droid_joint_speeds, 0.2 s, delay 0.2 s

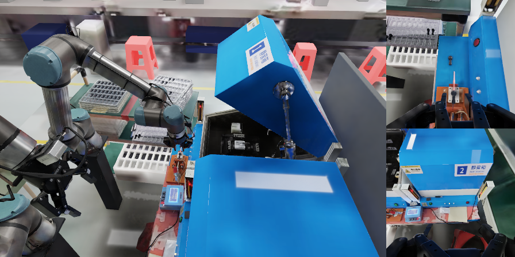R joints -72 -53 -111 -76 82 -164, 377 -312 427, 51 1 -86, -1 -100 -2, 88. L joints -92 -105 -110 -57 108 -273, 523 183 94, -1 31 -95, 100 2 0, 36. Camera 672 -604 944, -8 74 -67, 100 10 -1

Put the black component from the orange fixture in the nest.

[0.00, 0.00, 0.00, 0.00, 0.00, 0.00, 0.00, 0.05, -0.09, -0.10, 0.21, 0.00, 0.07, 0.73]
